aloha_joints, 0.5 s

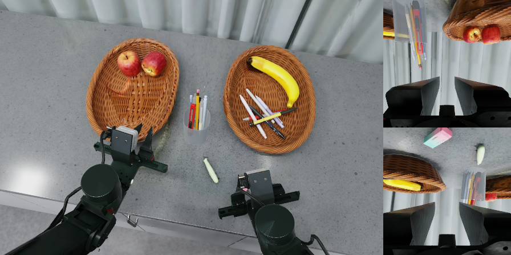R joints 35 62 20 14 16 5, 290 -97 119, 84 27 -47, -34 94 -6, 35. L joints -19 76 18 49 -7 -2, 359 152 160, 97 -21 -15, 20 98 -4, 24. Camera 93 10 775, 42 5 -90, 14 -99 1
[-0.324, 1.320, 0.307, 0.849, -0.116, -0.038, 0.29, 0.618, 1.090, 0.345, 0.246, 0.285, 0.089, 0.42]

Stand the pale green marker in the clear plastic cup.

[-0.091, 0.971, 0.186, 0.596, 0.018, 0.004, 0.30, 0.655, 1.450, 0.541, 0.239, 0.127, 0.073, 0.41]
